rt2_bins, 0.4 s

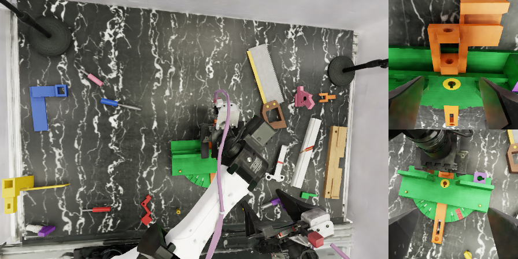R 263 -82 244, 80 24 -54, 23 -97 -9, 91. L 369 -12 60, 17 1 -99, 9 -100 0, 71. Camera 458 179 723, -6 -18 -98, 2 -98 18

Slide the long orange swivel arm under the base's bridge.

0 128 128 128 128 128 128 1 128 127 128 127 127 129 55
